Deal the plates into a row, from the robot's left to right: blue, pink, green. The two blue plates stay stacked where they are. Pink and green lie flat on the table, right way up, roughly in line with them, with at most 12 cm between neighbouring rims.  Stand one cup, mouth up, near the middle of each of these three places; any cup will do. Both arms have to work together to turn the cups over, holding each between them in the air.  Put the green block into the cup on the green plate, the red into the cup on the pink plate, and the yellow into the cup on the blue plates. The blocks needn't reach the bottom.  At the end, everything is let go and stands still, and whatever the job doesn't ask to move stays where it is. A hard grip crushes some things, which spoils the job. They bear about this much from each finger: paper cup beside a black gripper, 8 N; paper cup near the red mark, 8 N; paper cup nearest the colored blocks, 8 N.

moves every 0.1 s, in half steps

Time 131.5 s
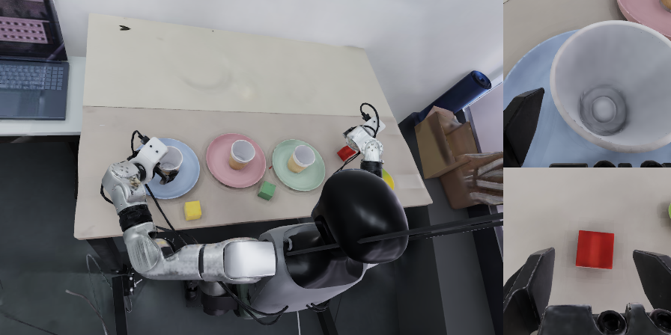C558 R645679387551576541563499423058e629653325 L498688352552558562578498437082e495658284

R508494499 L494494501
R508494499 L494494501
R508494499 L494494501
R508494499 L494494501
R508494499 L492494501
R506494499 L494496501
R506494501 L494496501
R504496501 L496496501
R504498501 L496496501
R504498501 L496496501
R504498499 L496496501
R504498499 L496496501
R502496500 L496496501
R502498500 L496494501
L496496501
L496496501
L496496501
L496496501
R510514503 L484480486
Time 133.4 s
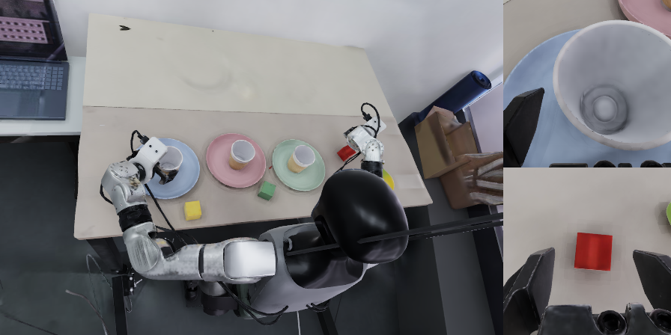C558 R646679387551576541563499422058e629653325 L497687351551559563578498438082e495657283

R515530506500502500500 L474464472
R517544506 L469448459
R516552504498504498500 L474436458
R510546503 L479442465502502498500
R506542503 L509440481497510504474
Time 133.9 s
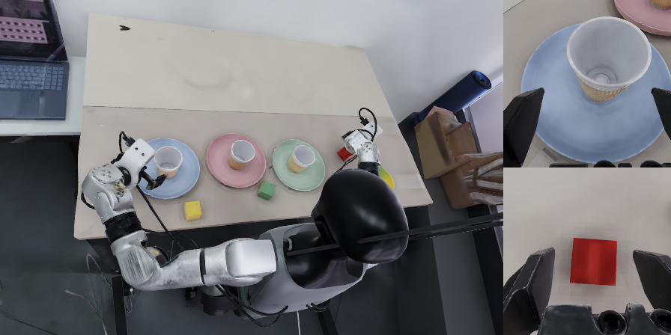C558 R649686388552575540561500421058e629654325 L490677343550561562578499437078e492651277

R504538501 L538436491493516509474
R500534500 L545444494491516509484
R500532500 L553466485491522509500
R502532498 L558484476491530509500e495462489
R500524498 L560500460490536511500e496468483
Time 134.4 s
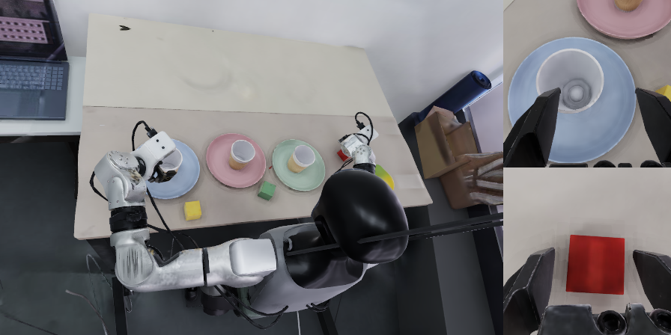C558 R650692389552575540561500421058e628655325 L500669339553570547566501424057e491643276

R500514498 L557510453493538507500
R498510498498500500463 L552518449495540503500
R496508497498500500463 L546518448497542506500
R496506497498500500477 L540528443497540508500
R496508499498498500482 L540530441497540508500
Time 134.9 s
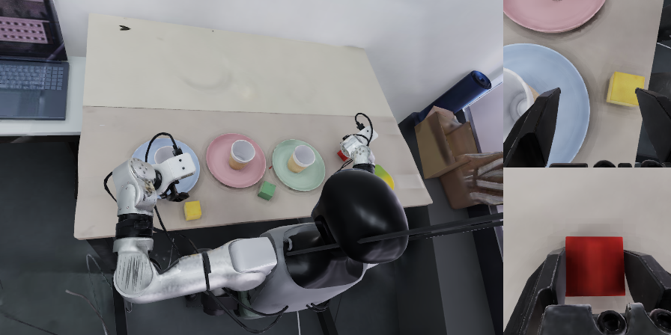C558 R650693388553575540561500420039e627655325 L511674327561575526540499408057e491642271

R494508499498498500482 L535526448497536508500e503486478
R496508499498498500482 L531524454497532508500e500478484
R494478499 L520512472500518502500
R492448499498496500490 L511500493505508497500
R490448501 L502496502
